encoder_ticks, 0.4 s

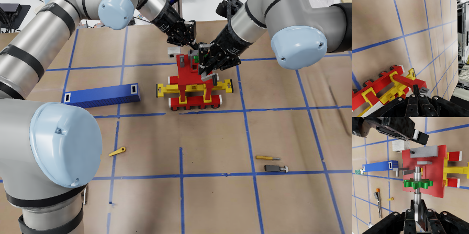R joints 93 -77 94 -110 -62 2, 568 -84 254, -1 48 -88, 2 -88 -48, 15. L joints -100 -137 -54 -88 46 12, 705 -68 199, -23 -67 -71, -22 -67 71, 0. Camera 178 -25 797, 41 4 -91, -2 -100 -6
3105,1176,3119,799,1344,2073,15,913,485,1434,1051,2575,2190,0

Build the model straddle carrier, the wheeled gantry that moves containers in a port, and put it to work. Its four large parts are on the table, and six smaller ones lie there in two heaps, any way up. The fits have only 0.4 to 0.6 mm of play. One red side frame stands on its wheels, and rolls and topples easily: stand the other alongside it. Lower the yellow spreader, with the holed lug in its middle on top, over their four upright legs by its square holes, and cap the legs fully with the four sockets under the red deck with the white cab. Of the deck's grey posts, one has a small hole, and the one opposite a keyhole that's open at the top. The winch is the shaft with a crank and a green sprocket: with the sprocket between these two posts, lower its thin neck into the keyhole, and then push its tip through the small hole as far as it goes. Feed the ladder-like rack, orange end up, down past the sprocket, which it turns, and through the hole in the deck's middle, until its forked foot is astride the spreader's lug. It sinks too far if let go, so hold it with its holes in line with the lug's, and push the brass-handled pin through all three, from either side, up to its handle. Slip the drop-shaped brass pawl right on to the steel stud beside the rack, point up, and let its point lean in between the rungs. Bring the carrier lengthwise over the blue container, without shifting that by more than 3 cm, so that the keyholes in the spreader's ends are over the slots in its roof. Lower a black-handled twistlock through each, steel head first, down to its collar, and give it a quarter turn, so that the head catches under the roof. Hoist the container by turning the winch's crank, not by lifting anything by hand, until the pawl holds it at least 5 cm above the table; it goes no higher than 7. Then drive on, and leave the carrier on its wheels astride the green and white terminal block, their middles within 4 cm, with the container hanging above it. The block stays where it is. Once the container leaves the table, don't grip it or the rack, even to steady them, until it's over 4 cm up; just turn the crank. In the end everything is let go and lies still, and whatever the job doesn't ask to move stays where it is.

3105,1188,3142,764,1344,2073,0,913,498,1409,1064,2574,2190,0
